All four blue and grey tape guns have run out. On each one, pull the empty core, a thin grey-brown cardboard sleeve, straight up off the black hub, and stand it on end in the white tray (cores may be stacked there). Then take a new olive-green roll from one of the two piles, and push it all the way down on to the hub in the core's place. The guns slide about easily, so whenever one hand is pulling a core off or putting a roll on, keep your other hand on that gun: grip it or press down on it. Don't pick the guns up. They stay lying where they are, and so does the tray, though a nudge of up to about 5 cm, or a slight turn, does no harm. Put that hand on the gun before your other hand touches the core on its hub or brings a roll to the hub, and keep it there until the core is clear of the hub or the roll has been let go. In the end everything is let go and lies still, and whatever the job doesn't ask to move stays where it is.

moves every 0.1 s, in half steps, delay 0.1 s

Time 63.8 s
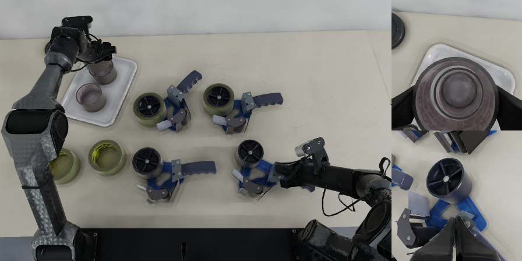C568 R557696300441573535579542545002 L419690391491588546599504511083

R503518489493502496500 L503516497
R503518489493504496500 L504510499
R503518489493504498500 L504504499
R503518489491504498500
R503518489493502496500
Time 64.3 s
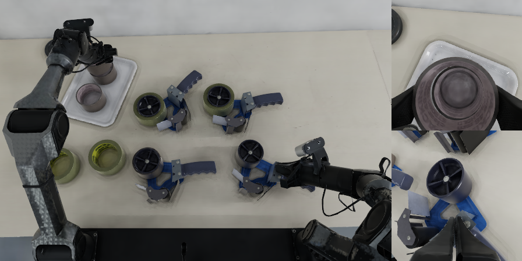C568 R557696300441573535579542545002 L419692390491589545599504512083

R503518489493504496500
R503518489493504498500
R503518489491504498500
R503518489493502496500
R503518489493502496500 L502506499
R503518489493504498500 L501514498
R503518489491504498500 L501520498
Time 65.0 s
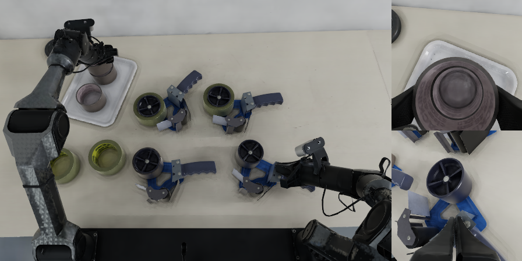C568 R557696300441573535579542545002 L419693390491589545599504512083

R503518489493502496500 L501524498
R503516489493502496500 L499516498501500502518
R503518489493504496500 L500510500499500502518
R503518489491504498500 L498506499499500502511
R503518489491504498500 L498504499
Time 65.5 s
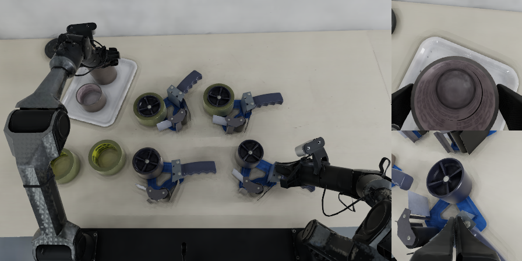C568 R557696300441573535579542545002 L420696390492589545599503512098

R503518489493504496500 L496502499
R503518487493502496500 L496502499
R503518489493502496500 L496472499
R503518489491504498500 L498440501
R503518489491504498500 L499424473498504501496
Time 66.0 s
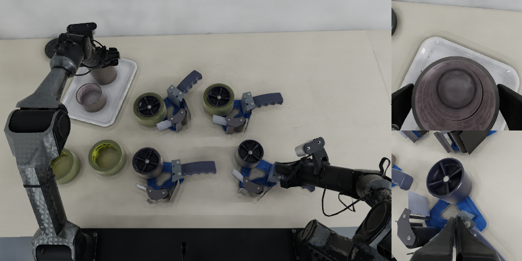C568 R557696300441573535579542545002 L420694390491589545599504513098

R503518489491504496500 L500416444500508500500
R503518487493502496500 L503448402499514498488
R503518487493502498500 L503486371499518498490
R503518487493502498500 L501514357501520498486
R503518489493502496500 L497520356503518497490
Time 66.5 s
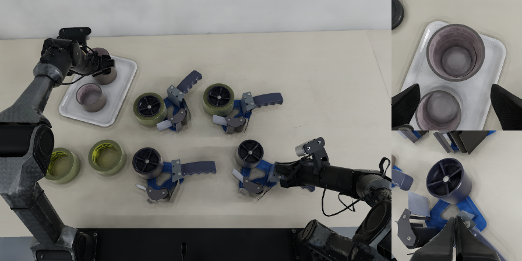C568 R557696300441573535579543544002 L421686369495590543600504502081

R503518489493502496500 L497516358503518497486
R503518489493502496500 L498512360503518497490
R503518489493502496500 L498514360503518497486
R503518489493502496500 L497516358504518499490
R503518487493502496500 L498518360504518499486
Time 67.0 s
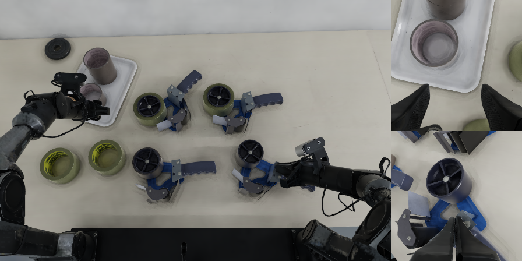C568 R557696300441573535579543544002 L422691334504591542599502487056

R503518487493504498500 L500520359504520499490
R503520487491504498500 L500516382504516499490
R503518489493502496500 L499512403504514499494
R503518489493502496500 L498504447504506499500
R503518489493502496500 L498500478
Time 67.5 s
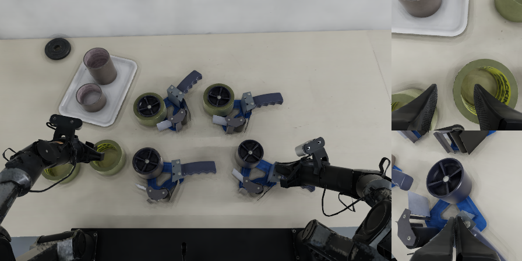C568 R557696300441573535579543544002 L422694313509590543597502477044

R503518489493502496500 L499498496
R505518488493502496500
R503518489493502498500
R503518487491504498500
R503518487493502496500
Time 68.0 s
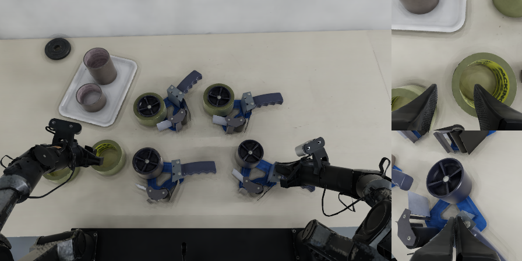C568 R557696300441573535579543544002 L422694313509590543597501477044

R503518487493502496500
R503518489493502498500
R503518489493502498500
R503518489493502496500 L502522508
R503518489493502496500 L505546517
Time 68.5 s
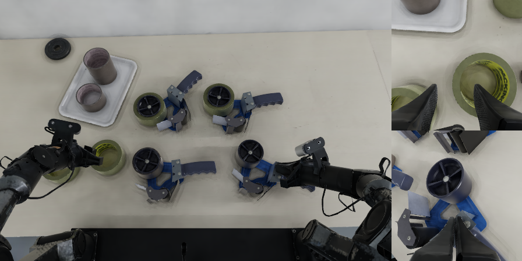C568 R557696300441573535579542544002 L422694313509589544597501478044

R503518489493502496500 L505564517
R503518489493502496500 L504572514
R503518487493502496500 L502550508
R503518487493504496500 L501526504
R503518487493504498500 L502510501498502501460
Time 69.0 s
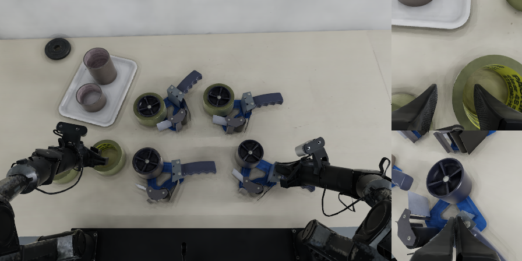C568 R557696300441573535579542544002 L421704316509589545598501479044

R505518488493504498500 L503508497498502499460
R503518489493502496500 L505508497498502499471
R503518489493502496500 L505508497498502499486
R503518489493502496500 L503508497496502499486
R503518489491502496500 L503508495496502499486
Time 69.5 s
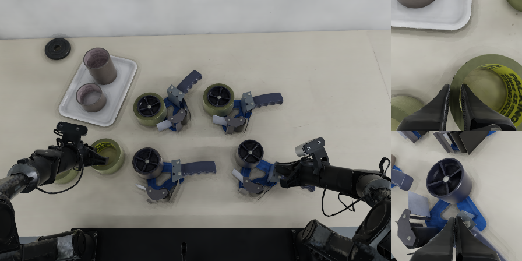C568 R557696300441573535579542544002 L422704316509589545598501478014

R503518489491502498500 L503480495
R503520487491502498500 L503452495
R503518487493502496500 L503426497
R503516489493502496500 L504408501
R503518489493502496500 L533404506504508499490
